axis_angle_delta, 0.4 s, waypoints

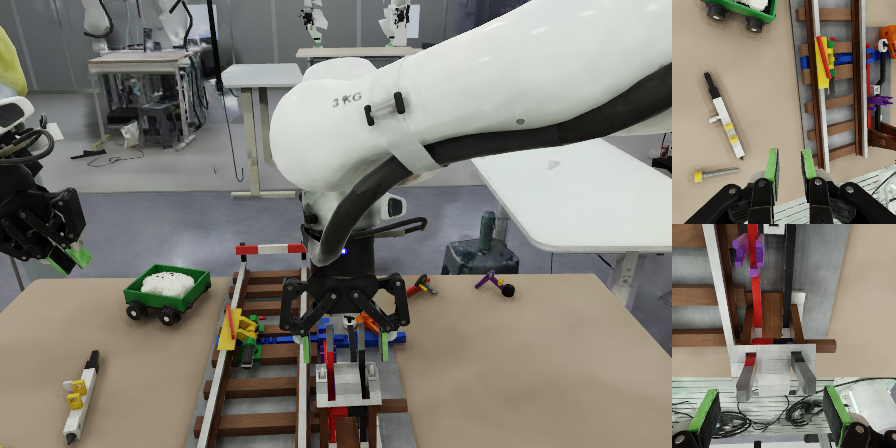R 362 -39 150, -24 -2 -97, 6 -100 0, 83. L 450 316 239, 20 -40 -89, -1 -91 41, 20. Camera -108 -34 557, 90 1 -43, 1 -100 -1

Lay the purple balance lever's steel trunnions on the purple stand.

right position: 1.2 -0.1 4.1; rotation: 0.08 0.87 -0.49 0.7
left position: 0.0 -0.1 0.0; rotation: 0.96 -0.27 0.04 0.3
